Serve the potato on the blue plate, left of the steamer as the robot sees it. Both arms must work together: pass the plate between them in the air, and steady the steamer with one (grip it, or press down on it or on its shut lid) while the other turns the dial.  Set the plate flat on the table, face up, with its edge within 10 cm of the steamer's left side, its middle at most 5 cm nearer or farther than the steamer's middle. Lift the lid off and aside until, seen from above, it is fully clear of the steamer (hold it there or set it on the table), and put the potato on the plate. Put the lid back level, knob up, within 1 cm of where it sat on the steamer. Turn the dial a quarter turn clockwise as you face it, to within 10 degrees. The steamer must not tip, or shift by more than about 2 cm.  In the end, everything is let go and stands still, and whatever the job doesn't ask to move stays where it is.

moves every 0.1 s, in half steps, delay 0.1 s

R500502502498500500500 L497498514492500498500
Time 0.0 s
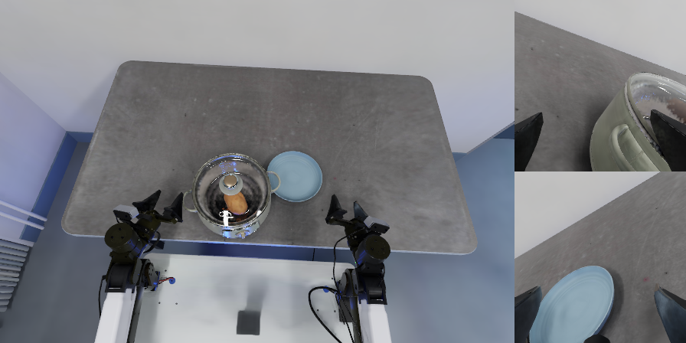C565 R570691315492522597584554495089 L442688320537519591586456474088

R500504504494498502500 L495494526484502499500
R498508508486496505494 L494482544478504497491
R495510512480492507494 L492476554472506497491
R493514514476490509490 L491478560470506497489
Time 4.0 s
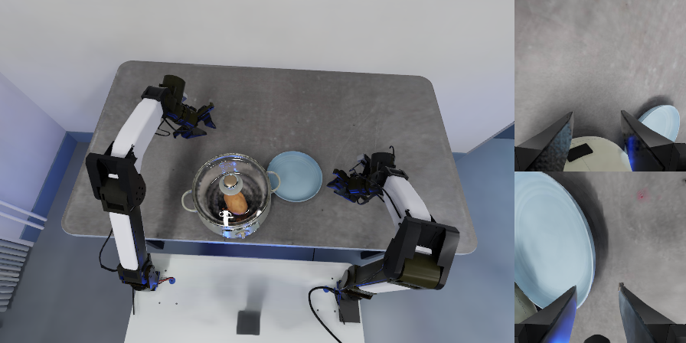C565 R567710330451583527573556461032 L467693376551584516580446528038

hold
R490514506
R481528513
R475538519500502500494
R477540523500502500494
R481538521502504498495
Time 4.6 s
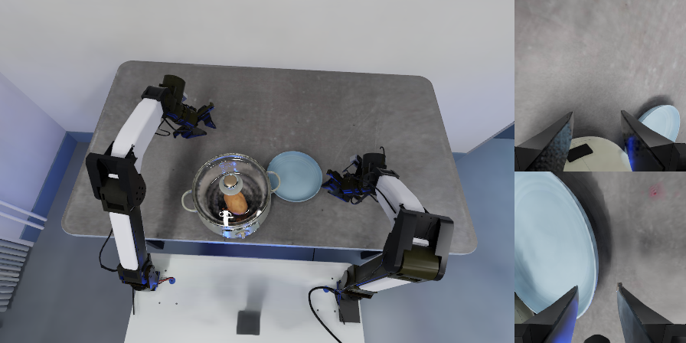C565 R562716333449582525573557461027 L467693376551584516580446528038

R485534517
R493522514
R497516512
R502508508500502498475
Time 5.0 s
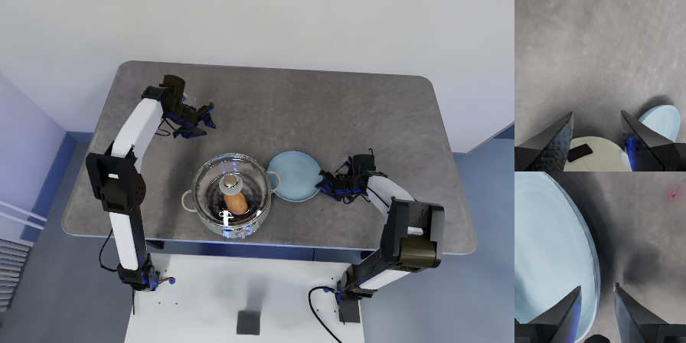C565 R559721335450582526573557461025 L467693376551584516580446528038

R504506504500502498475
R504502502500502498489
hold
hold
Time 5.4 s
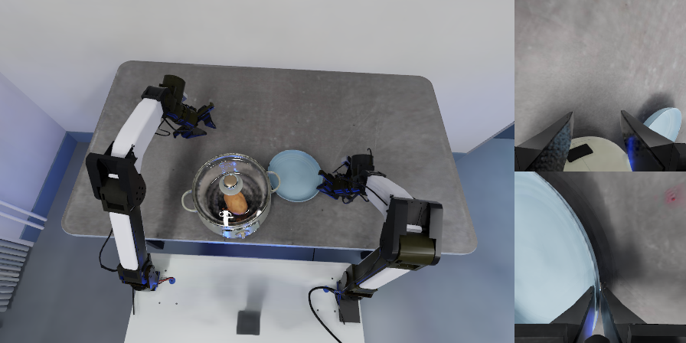C565 R559722335450583526573556461004 L467693376551584516580446528038

hold
R513480517
R521462531
R520452551
R513452559
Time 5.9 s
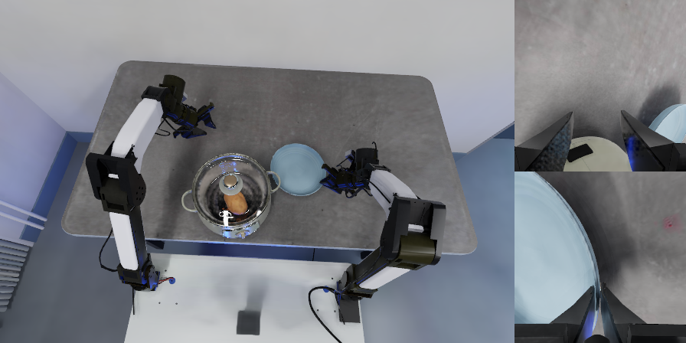C565 R562715341451583527573556460004 L467693376551584516580446528038

R493464556
R476476545
R466486540
R466486542
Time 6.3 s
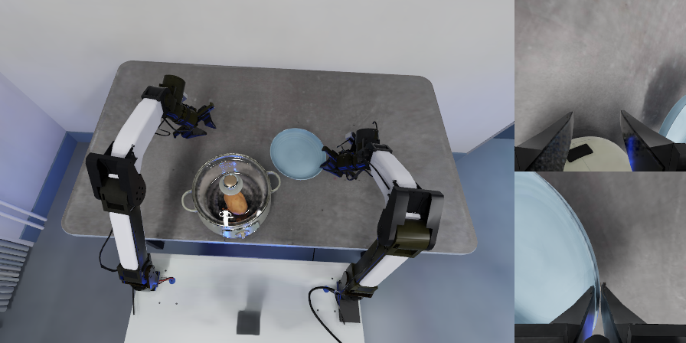C565 R559709352451583527573556462004 L467693376551584516580446528038

R466486542
R466486542
R464486540
R462488538
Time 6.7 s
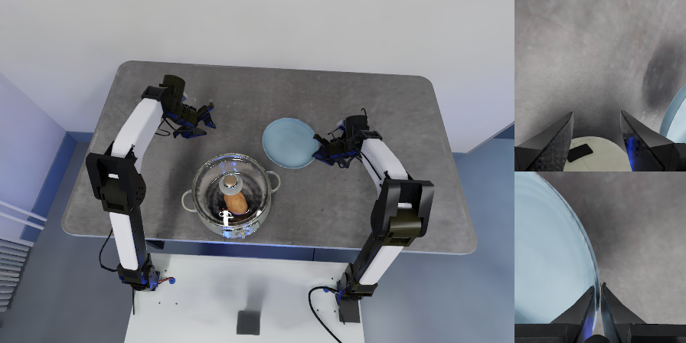C565 R553706361451583527573556461004 L467693376551584516580446528038

R458490536
R455492534
R453494530
R449496528
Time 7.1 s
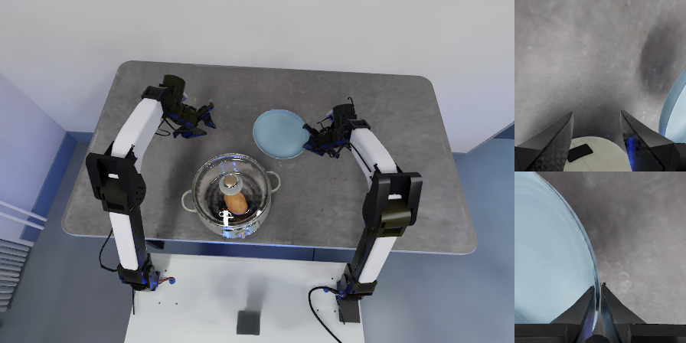C565 R544704368450583526573556461004 L467693376551584516580446528038

R447498524
R447498520
R447500516
R445502516
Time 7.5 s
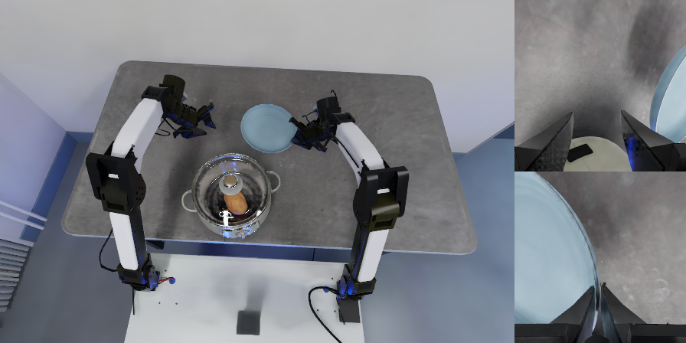C565 R533703372450583526573556461004 L467693376551584516580446528038

R445504514
R445504512
R466502510
R472502509
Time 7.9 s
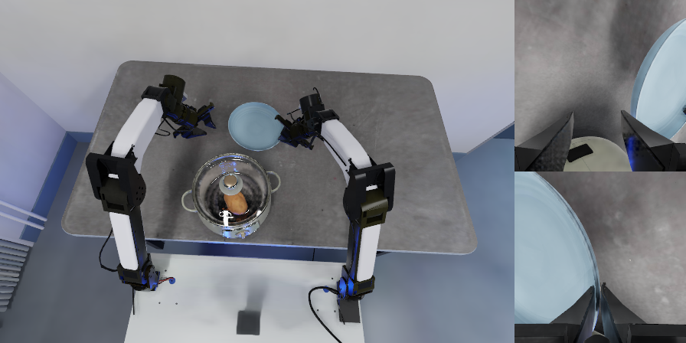C565 R523703373450583525573556461004 L467693376551584516580446528038

R473502513
R468504509
R474504505
R482504507
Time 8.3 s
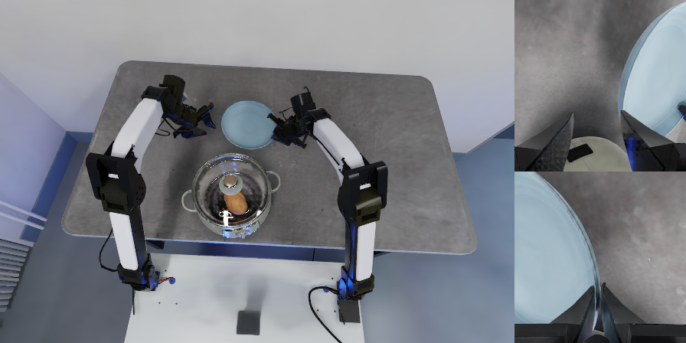C565 R518703375450583526573556461004 L467693376551584516580446528038

R486504507
R484504505
R484504505
R484504507
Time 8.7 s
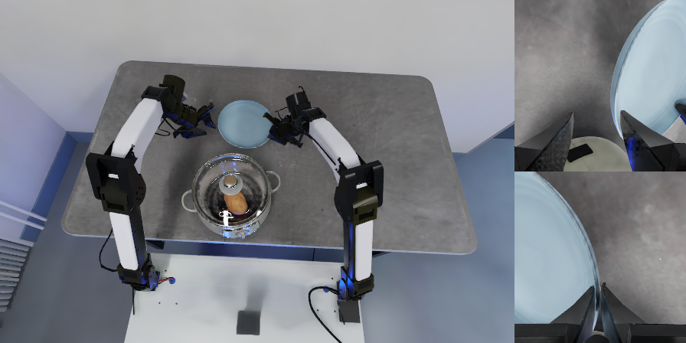C565 R515703376450583526573556461004 L467693376551584516580446528038

R486504505
R492504502
R496504502
R500504504
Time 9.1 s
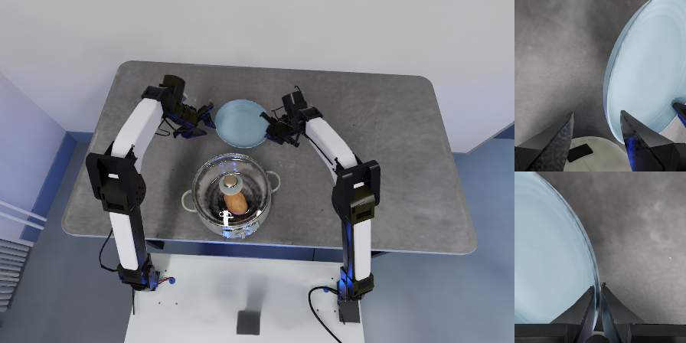C565 R513703376450583526573556461004 L467693376551584516580446528038

R500504504
R500504502
R500504502
R500504502
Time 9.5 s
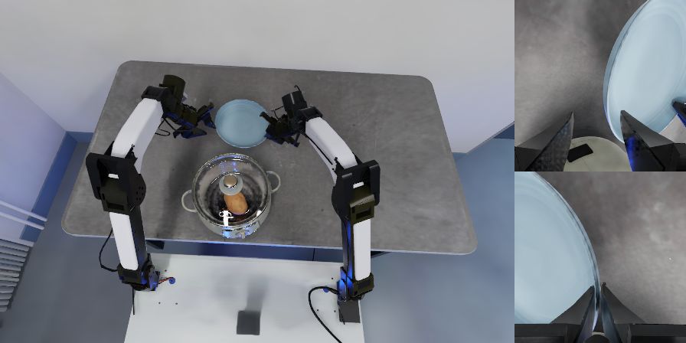C565 R513703376451583526573556460004 L467693376551584516580446528038

hold
hold
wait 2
L511510512500500500490
L519520521500498500490
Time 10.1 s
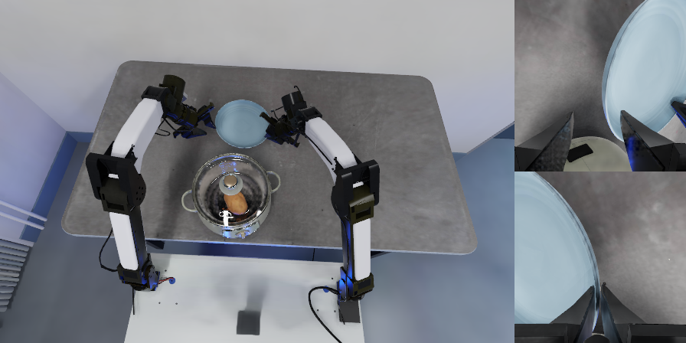C565 R513703376451583526573555460004 L467693377551584516580446528034

L519522521500498500495
L515518515502498500495
L513516511502498500495
L512518509
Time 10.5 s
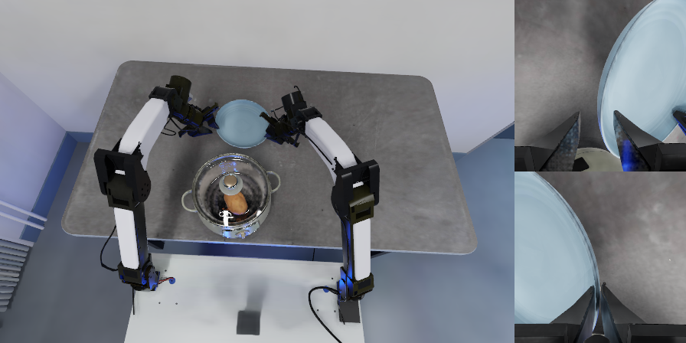C565 R513703376451583526573556460004 L470697380551584516579446528025

L510518508
L508514506
L506512506
L508512504
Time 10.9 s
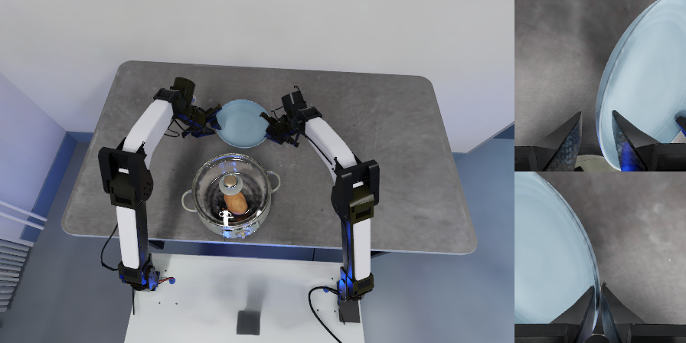C565 R513703376451583526573556460004 L472700380551584516579446528024

L508514504
L506510504
L502506504500500500476
L500504504500500500476
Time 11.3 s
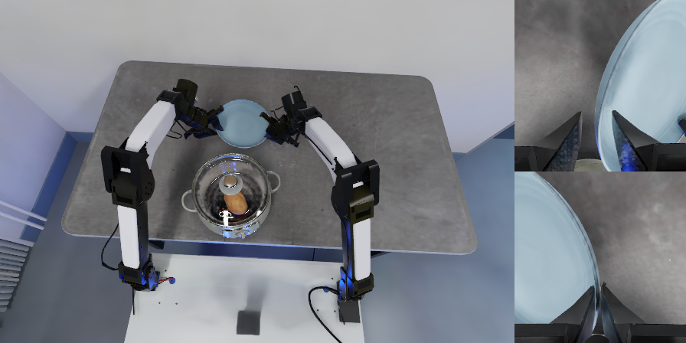C565 R513703376451583526573556460004 L473702381551584516579446528011

L500502502500498500490
hold
hold
hold
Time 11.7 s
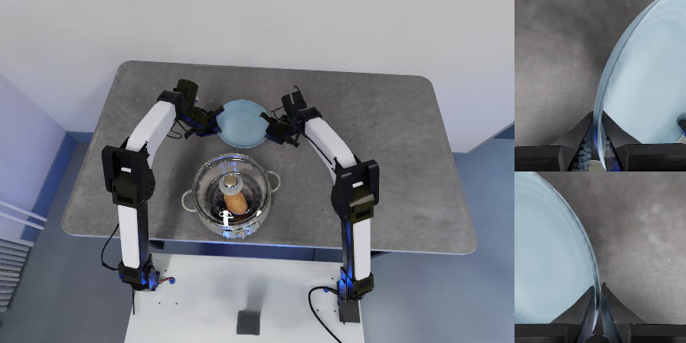C565 R513704376451583526573555460004 L473702381552584516579446527005

hold
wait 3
R498498500500500500514
R498498500500500500510
R498500498500500500506
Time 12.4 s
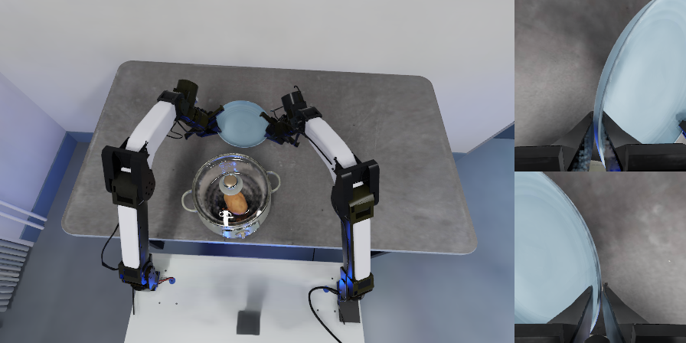C565 R513703377451583527573556461014 L472703381549586517580448531005

R502504496 L508492500502506496496
R504504498 L508492500502506494496
L506496498502504496496
R510486496500500498512 L504498498
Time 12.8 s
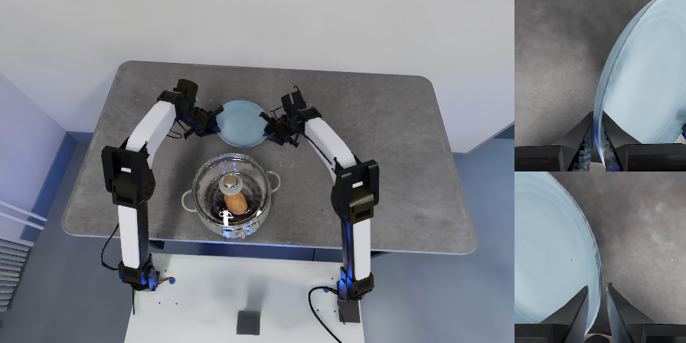C565 R513703376451583526573556461014 L473702381551585516580447529005

R516472491500500500512
R519450483502498496510 L502496502
R521438477504494492505 L502496502
R519434471506492490500 L502496502
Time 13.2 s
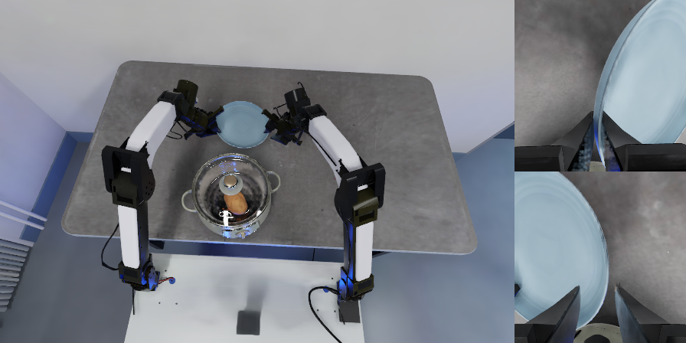C565 R515694374451583527574556462028 L473703381551585516580447529005

R506440464511488483507 L484496501
R494444456515484479507 L466498500
R488458462513486481500 L462500498
R488460462513486479507 L456504494
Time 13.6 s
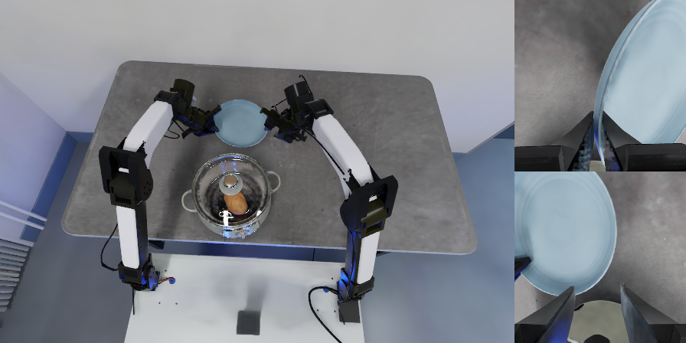C565 R514682367456584531581552474036 L468702382551584518579446528005

R490458460515484475507 L454504492
R488460464513486479500 L462502494
R486464461515486481507 L458502494
R486470451515486477506 L454502490
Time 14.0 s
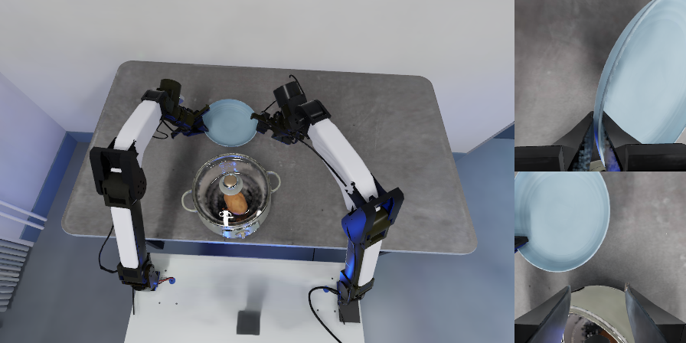C565 R511674360464586535589543486045 L461702381551584518579446528005

R486474457513488481500 L460502492
R486480459511488483505 L456504490
R488486456513490481505 L449504484
R482486449513488481506 L439504479
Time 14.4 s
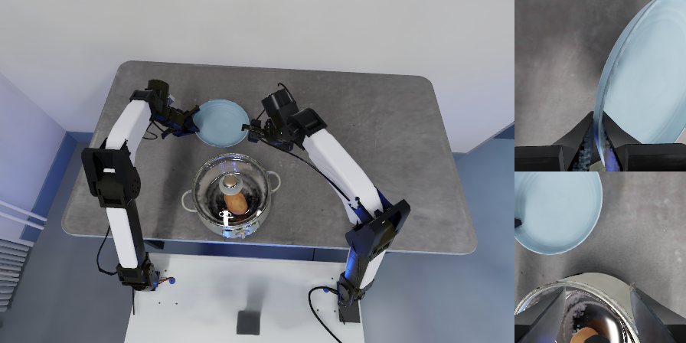C565 R507669351470587540594534497052 L452702380551584518579446528005

R480484449513488481500 L437504477
R482490451513490481506 L441504475
R482494449513490483500 L447504470
R482496451511492485505 L446504466
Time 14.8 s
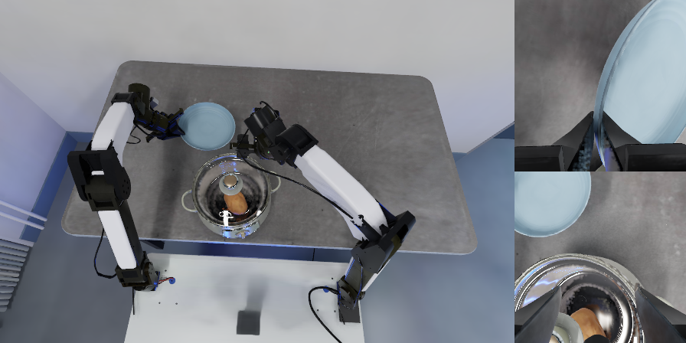C565 R502667340475586544597524508059 L439702377551584518579446528005

R482496453511492485500 L446504464
R480498451511494485505 L448504462
R482500449511494485500 L450506460
R482500451511494485505 L452506458
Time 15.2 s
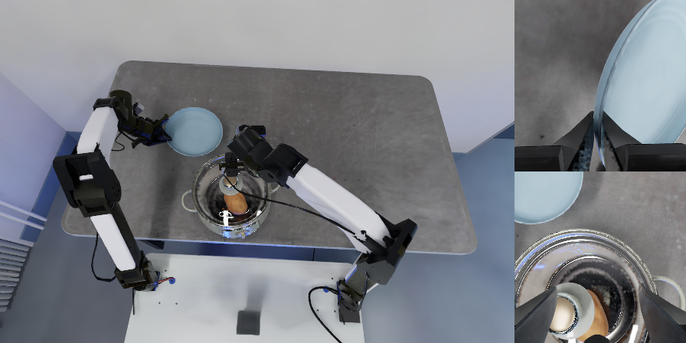C565 R496666330478585549597516516065 L428703371551584518579446528005

R484498451513494485500 L452504456
R484498451513494485505 L454504454
R484498451511494485500 L456506454
R486498457509494488500 L460508452
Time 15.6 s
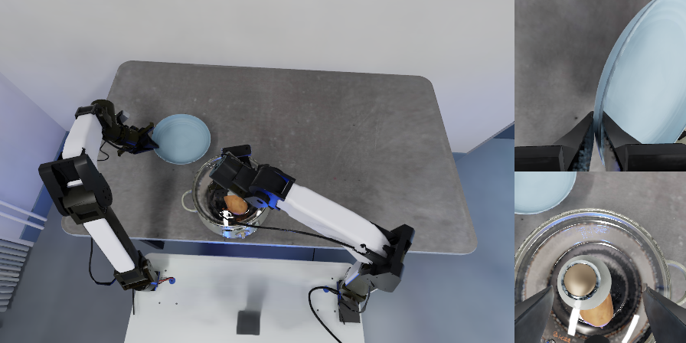C565 R491666319481582554597507524071 L418703363550584518579446528005

R486500461509496488500 L462508450
R495502480508500492500 L464508448
R504502494504502496500 L466508445
R508500506 L469510443
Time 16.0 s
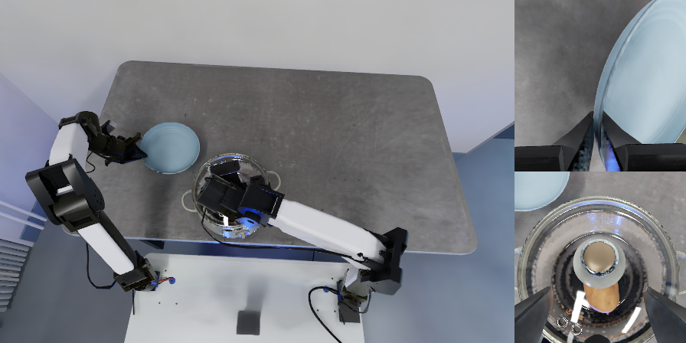C565 R489666314483581556596501527071 L410705355550584519580446528005

R506500504 L471512441
R506500504 L475512439
R506500504 L479512439
R504500504 L481514439
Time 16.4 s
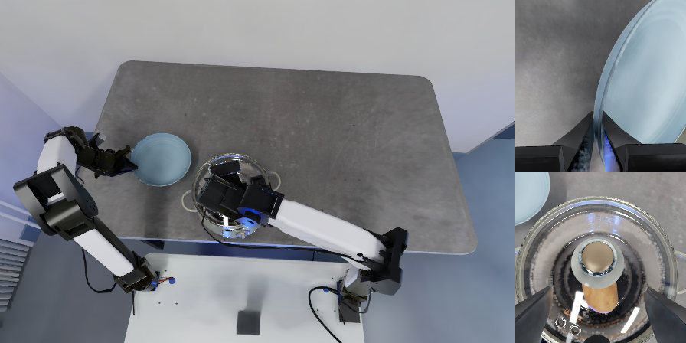C565 R489666314484581556597501526071 L404707345550584519579446528005

R504500502 L483514437
L481516437
L481516437
L492510456
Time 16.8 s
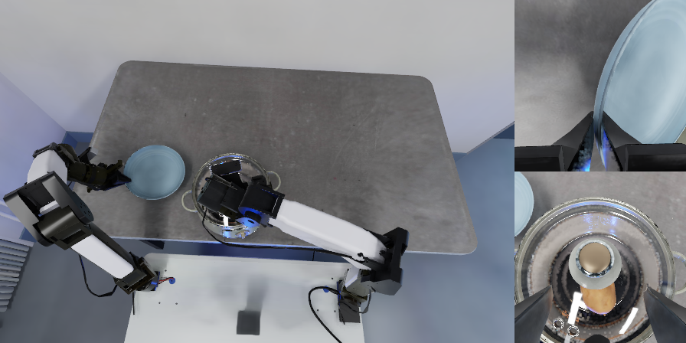C565 R490666314484581557597501526071 L399710334551584520579446528005

L496510462
L498512462
L494514460
L497508470
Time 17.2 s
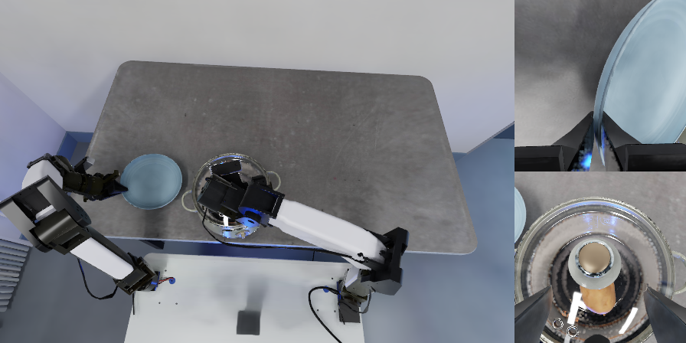C565 R490666314484581557597501525071 L397712328551584519579446527005

L503508476
L505510478
L503510478
L503510480
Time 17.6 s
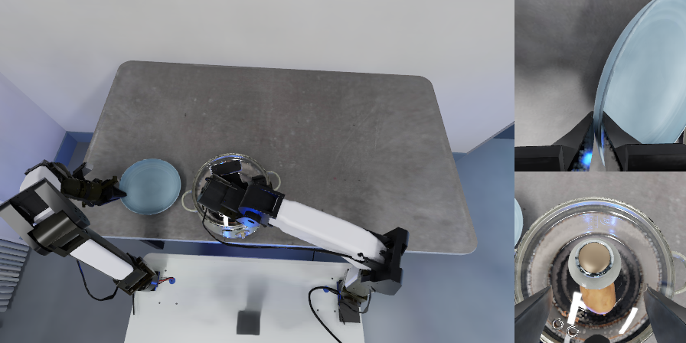C565 R490666314484581557597501525071 L397714325551584519580446527005

L505508480
L505510480
L505508482
L505504486
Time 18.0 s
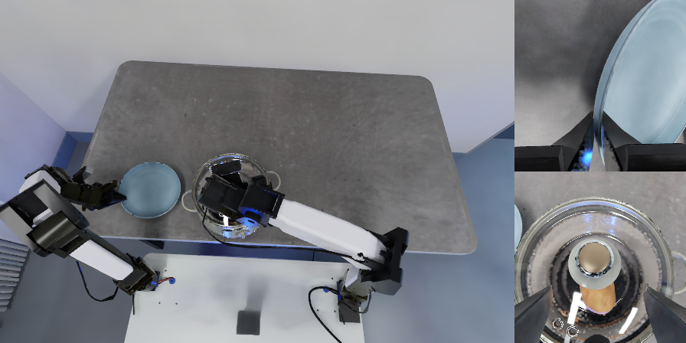C565 R490666314484581557597501525071 L397716323551584519580446527005

L506500490
L506500492
L508500492
L508500492
L506500492
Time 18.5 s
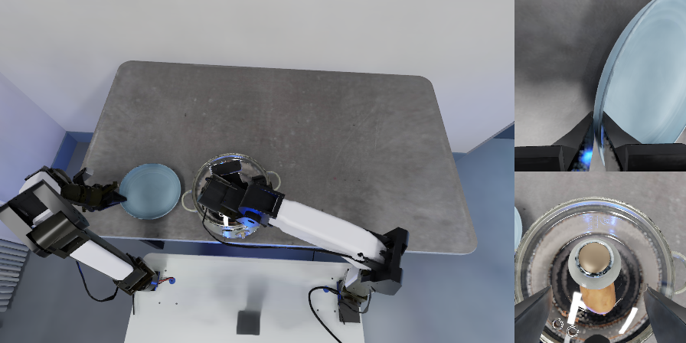C565 R490666314484581557597501525071 L397716322551584519580446527005

L504500494
L502500496
hold
hold
